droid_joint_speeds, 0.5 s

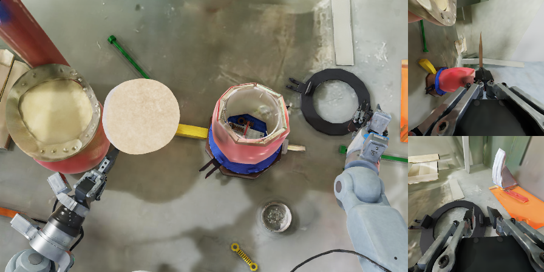R joints -56 66 -4 61 43 8 23, 570 -325 80, 85 -18 -49, -21 -98 0, 32. L joints 113 -55 -27 -97 -108 8 48, 291 254 295, 93 -37 0, 0 0 100, 1. Camera 133 39 1247, 23 4 -97, 18 -98 0

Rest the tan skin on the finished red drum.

[0.00, 0.00, 0.00, 0.00, 0.00, 0.00, 0.00, 0.68, 0.14, -0.11, -0.19, 0.09, -0.09, 0.01, 0.13, 1.00]
